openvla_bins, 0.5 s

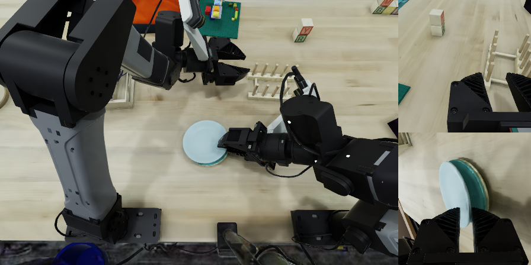R 62 29 511, -72 -2 70, 61 45 64, 16. L 114 -183 554, 97 -6 25, 16 91 -38, 38. Camera 530, -1 -36 -93

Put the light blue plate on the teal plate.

144 133 120 128 128 128 43 128 128 128 128 128 128 103
